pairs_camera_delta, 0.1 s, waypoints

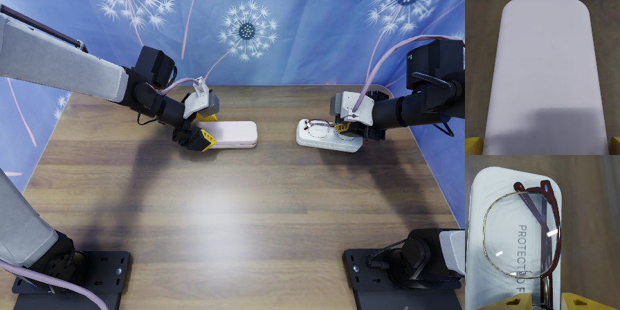R 256 -78 527, -45 1 89, 11 -99 7, 14. L -51 -62 556, 78 30 55, 4 85 -53, 63. Camera 498, 0 -48 -87

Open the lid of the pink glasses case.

R: position x=+0 y=+0 z=+1 rotation rx=+0.1 ry=+0.2 rz=+0.0 grip=-1 | L: position x=+5 y=-29 z=-12 rotation rx=-0.1 ry=+2.1 rz=-1.2 grip=-5
